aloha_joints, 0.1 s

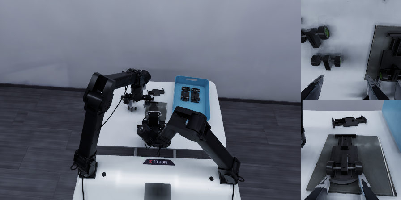R joints 66 136 56 34 57 40, 305 25 12, 90 -1 -43, -1 -100 0, 43. L joints -28 126 90 -55 -1 -25, 356 116 54, -5 2 -100, -4 -100 -2, 62. Camera -169 36 938, 54 1 -84, 4 -100 1
[-0.492, 2.206, 1.577, -0.959, -0.023, -0.445, 0.70, 1.147, 2.368, 0.982, 0.589, 0.995, 0.707, 0.49]

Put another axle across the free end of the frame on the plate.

[-0.444, 2.179, 1.543, -0.936, -0.023, -0.390, 0.69, 1.147, 2.368, 0.982, 0.589, 0.994, 0.707, 0.35]
